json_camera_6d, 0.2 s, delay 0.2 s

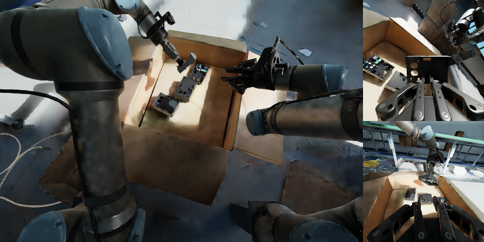R 171 -174 623, -72 -25 64, 47 -86 21, 37. L -5 -264 742, 66 70 27, -11 45 -89, 17. Camera 838, -1 -37 -93
{"right": {"position": [0.171, -0.174, 0.623], "rotation": [-0.502, -0.453, -0.737, 0.472, -0.857, 0.205], "gripper": 0.037}, "left": {"position": [-0.005, -0.264, 0.742], "rotation": [0.741, -0.560, -0.370, -0.106, 0.447, -0.888], "gripper": 0.017}}

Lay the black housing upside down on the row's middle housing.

{"right": {"position": [0.238, -0.153, 0.623], "rotation": [-0.644, -0.532, -0.550, 0.411, -0.847, 0.337], "gripper": 0.037}, "left": {"position": [0.008, -0.294, 0.806], "rotation": [0.865, -0.250, -0.435, -0.134, 0.720, -0.681], "gripper": 0.000}}
